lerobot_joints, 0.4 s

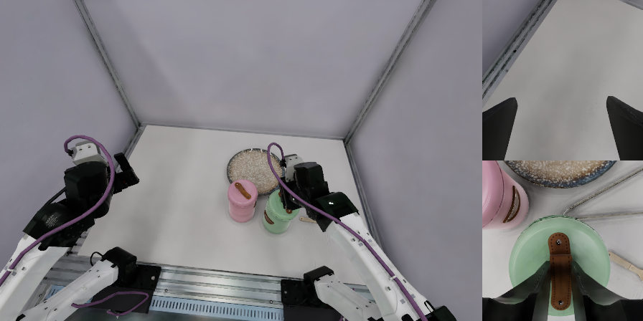R joints 24 57 54 -42 2 -1, 250 -199 202, 64 26 -72, 39 -92 2, 20. L joints -19 36 52 -41 -42 -22, 226 337 297, 85 41 -32, 45 -89 7, 89. Camera -113 -68 834, 62 4 -78, 9 -100 2
{"right_j1.pos": 23.9, "right_j2.pos": 57.0, "right_j3.pos": 53.8, "right_j4.pos": -42.1, "right_j5.pos": 2.4, "right_j6.pos": -1.0, "right_grip.pos": 23, "left_j1.pos": -19.4, "left_j2.pos": 35.7, "left_j3.pos": 52.1, "left_j4.pos": -41.4, "left_j5.pos": -41.6, "left_j6.pos": -21.9, "left_grip.pos": 100}

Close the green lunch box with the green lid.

{"right_j1.pos": 24.5, "right_j2.pos": 58.5, "right_j3.pos": 52.3, "right_j4.pos": -38.4, "right_j5.pos": 1.6, "right_j6.pos": -0.9, "right_grip.pos": 0, "left_j1.pos": -19.4, "left_j2.pos": 35.7, "left_j3.pos": 52.1, "left_j4.pos": -41.4, "left_j5.pos": -41.6, "left_j6.pos": -21.9, "left_grip.pos": 100}
